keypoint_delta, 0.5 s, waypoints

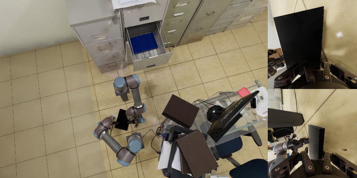R -245 2204 1, 78 62 8, -62 76 19, 55. L -88 2275 -2, -72 68 -12, 69 70 -20, 50. Camera 2306, 0 97 24, 100 0 0

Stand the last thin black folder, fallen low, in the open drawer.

R499490501491504503529469491 L501500499498497500504503498
